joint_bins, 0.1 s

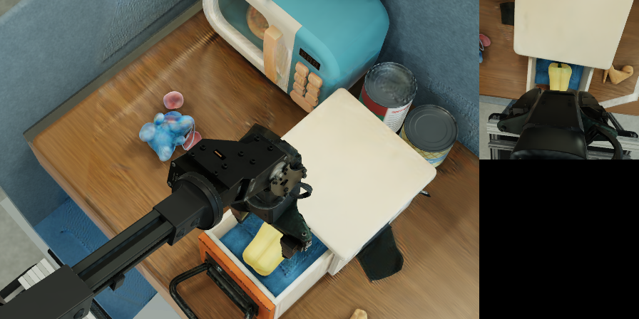R joints 3 -6 27 -4 63 -7, 263 2 136, -1 -1 -100, 19 -98 1, 50. Camera 73 -166 847, 28 31 -91, 74 -67 0

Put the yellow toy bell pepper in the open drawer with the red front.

128 128 128 128 128 128 255
